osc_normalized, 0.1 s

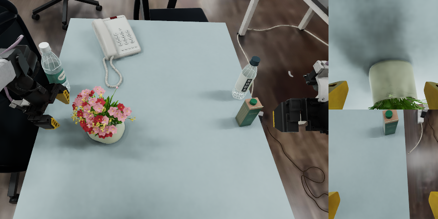R 275 -361 323, 47 -2 -88, -4 -100 0, 94. L 464 249 92, 2 -41 -91, 97 -21 12, 77. Camera 5 -8 737, 59 -10 -81, -6 -100 7

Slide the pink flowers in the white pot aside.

[0.000, 0.000, 0.000, 0.000, 0.000, 0.000, -1.00, 0.003, -0.002, -0.004, 0.001, 0.005, 0.005, -0.63]
